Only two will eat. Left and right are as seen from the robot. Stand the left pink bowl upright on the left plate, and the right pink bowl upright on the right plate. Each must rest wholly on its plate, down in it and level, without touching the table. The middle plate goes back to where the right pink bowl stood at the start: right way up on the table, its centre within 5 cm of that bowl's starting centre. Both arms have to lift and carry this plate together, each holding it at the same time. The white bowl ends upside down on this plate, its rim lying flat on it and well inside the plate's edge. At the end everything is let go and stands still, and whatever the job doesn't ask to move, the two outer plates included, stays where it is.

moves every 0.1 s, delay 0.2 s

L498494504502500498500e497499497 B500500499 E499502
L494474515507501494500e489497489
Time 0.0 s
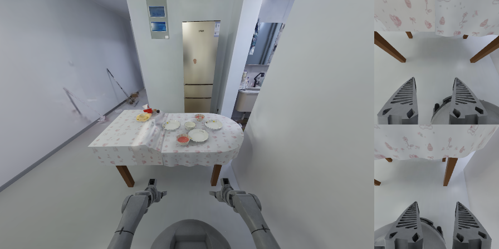C533 R555717345497587549600503502119e549611229 L442717344497587549600502502119e435611226 E500533

L491444529515503490500e478492480
L491412537521508488500e470487471
L497384533525514489500e465482467
L513365522527519491500e463477466
L532362504526524493500e465475468
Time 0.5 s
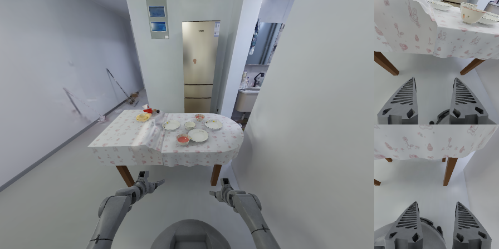C533 R555717345497587549600503502119e549611229 L439689357514572568599487493120e427607219 E500533

L544376487522526496500e469475474
L545404477517523499500e476478481
L533443480510515500500e485486488
L515479490504507500500e494494495
L504495497
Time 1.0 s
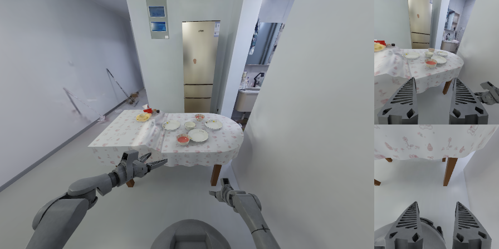C533 R555717345497587549600503502119e549611229 L457628355550539577586489450120e412597206 E500533

hold
hold
hold
R500496502501500501500e501500498
R502483508505502505500e503500493
R505464515510503510500e507499485
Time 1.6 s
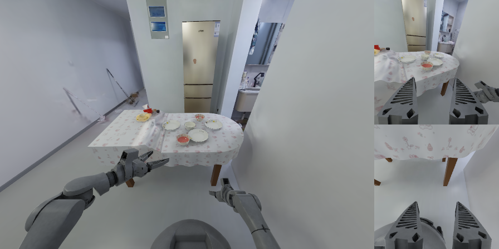C533 R555717345496587549600503502119e550611228 L458627355552539576585489448120e411595205 E500533

R509443522515503513500e510498478
R514423524519502514500e513496474
R517404521522500513500e514494470
R516391515524497510500e514492467
R511385506524494507500e514491467
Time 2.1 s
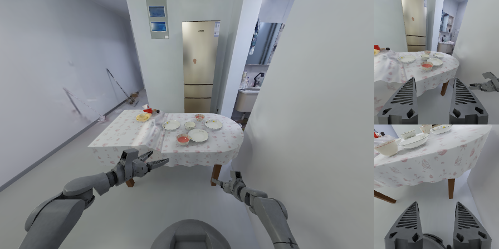C533 R559689356482570569597523501119e554610220 L458626355552539576585489448120e411595205 E500533

R503389497522492504500e514490470
R495403491519492502500e512490474
R491425488514492501500e509491479
R493455490508494500500e506494488
R496483496503498500500e503497494
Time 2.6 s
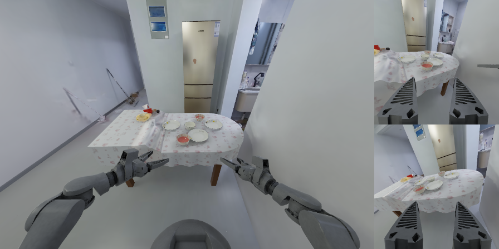C533 R562635357467537587593529523119e561606206 L458627355552539576585489448120e411595205 E500533

R499496499
hold
hold
hold
B505499501
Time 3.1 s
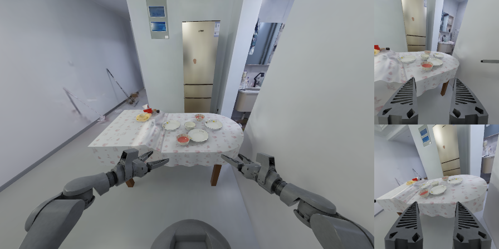C533 R561627355464533587592528527119e562604204 L458627355552539576585489448120e411595205 E500533

B510499502
B515499502
B519498502
B521498503
B521498503
B521497503
B521497503
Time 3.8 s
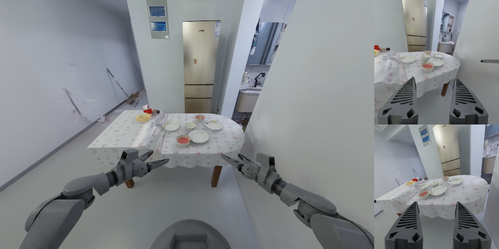C533 R564627356465533588592528527119e565605204 L461627355552539576584489447120e414596206 E500533

B521497503
B522497503
B522496503
B522496503
B522496503
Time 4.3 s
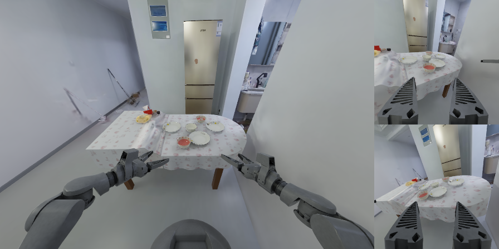C533 R563624358464533588592528527119e564601206 L459623357552539576585489448120e413592207 E500533

B521496503
B521497503
B521497504
B521497503
B522497503
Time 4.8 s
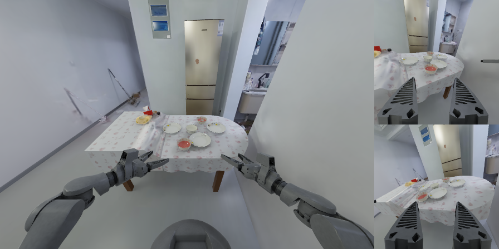C534 R562631356465533588592528527119e563609205 L459631356552539576584489447120e412600206 E500533

B522496503
B522496504
B522496504
B521496503
B521497503
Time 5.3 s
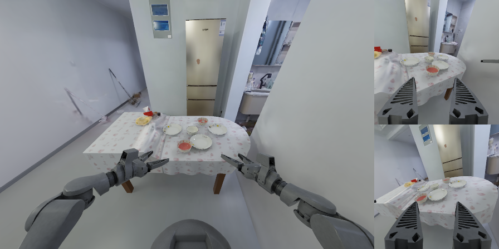C533 R564626355465533588592528526119e563604203 L461626355553539576584489447120e412595206 E500533

B521497503
B521497503
B522497503
B522496503
B522496503
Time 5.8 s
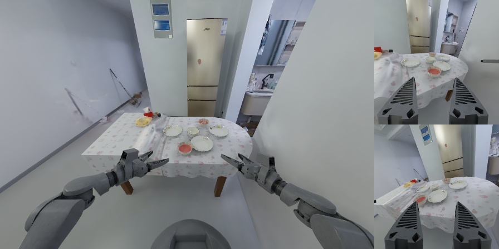C533 R564623356465533588592528526119e565600204 L461622356553539576584489447120e413591207 E500533

B522496503
B521496503
B521497504
B521497504
B521497503
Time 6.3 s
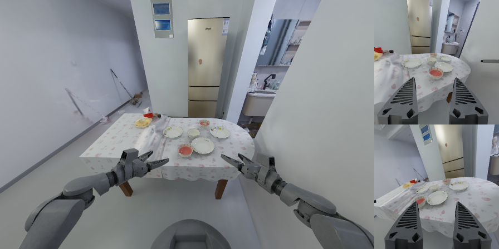C534 R564626356466533588592528526119e563603204 L461625357553539575584489447120e412594208 E500533

B522497503
B522496503
B522496503
B522496503
B521496503
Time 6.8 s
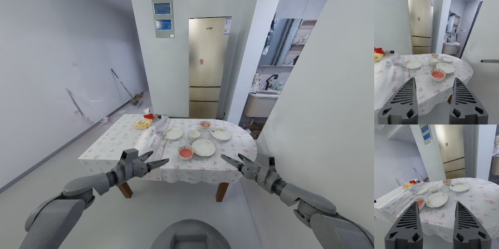C533 R565626358464533587592528527119e566603206 L461626356552539576585489448120e415594207 E500533

B521497503
B521497503
B521497503
B521497504
B522496504
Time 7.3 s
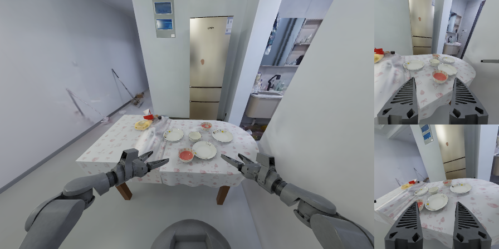C533 R567622355464533587592528528119e569599203 L464622354552539576585489448120e417590204 E500533

B522496503
B522496503
B522496503
B521497503
B521497503
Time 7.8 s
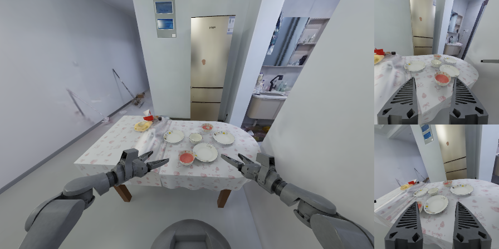C533 R565623357465533588592528527119e566601205 L462623357552539576584489447119e415592207 E500533

B521497503
B521497503
B521497503
B522497503
B522497503
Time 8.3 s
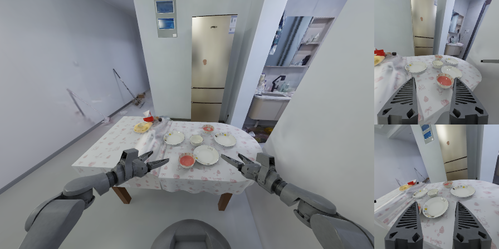C533 R563623358464533588592528527119e564600206 L460622357552539576585489448119e413591207 E500533

B522497503
B522497504
B521497504
B521497503
B521497503
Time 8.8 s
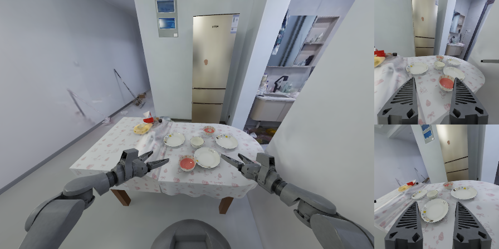C534 R563625356465533588592528526119e563602204 L460625356553539576584489447119e412593207 E500533

B521497503
B521497503
B521497503
B522497503
B522497503
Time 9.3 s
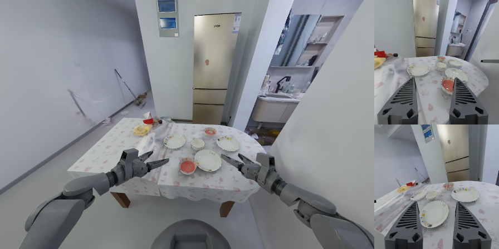C533 R563626356465533588592528527119e564604204 L460626355552539576584489447119e413595206 E500533

B522497503
B522497504
B521497503
B521497503
B521498503
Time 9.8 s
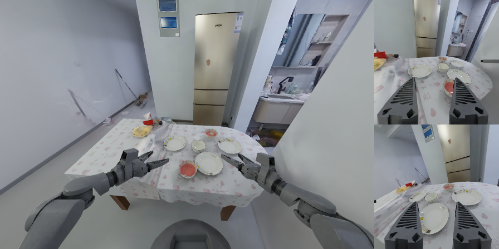C533 R561625355465533588592528526119e561603203 L458625354553539576584489447119e410594205 E500533

B521498503
B522498503
B522498504
B522498504
B522498503
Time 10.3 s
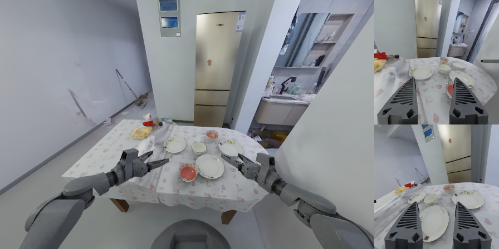C533 R564624359464533587592528527119e566602207 L461624358552539576585489448119e415593208 E500533

B521498503
B521498503
B521499503
B521499503
B522499503
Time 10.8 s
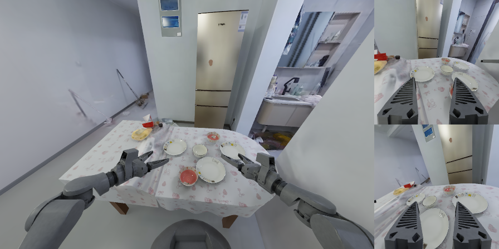C534 R564621356465533588592528527119e565598204 L461620356552539576584489447119e414589206 E500533

B522499503
B522499503
B522500503
B522500503
B522500504
